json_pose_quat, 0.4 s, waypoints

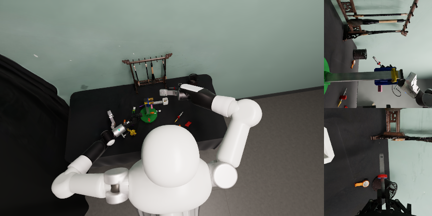R 608 -144 215, 65 1 -76, 76 -4 65, 6. L 435 147 195, 55 -83 -1, 0 -2 100, 21. Camera -40 21 1267, 43 -2 -90, -10 -99 -2
{"right": {"position": [0.608, -0.144, 0.215], "rotation": [0.237, 0.674, 0.651, 0.256], "gripper": 0.006}, "left": {"position": [0.435, 0.147, 0.195], "rotation": [0.672, 0.683, 0.200, 0.207], "gripper": 0.021}}

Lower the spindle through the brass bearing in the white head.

{"right": {"position": [0.595, -0.127, 0.258], "rotation": [0.303, 0.497, 0.787, 0.204], "gripper": 0.000}, "left": {"position": [0.435, 0.147, 0.196]}}
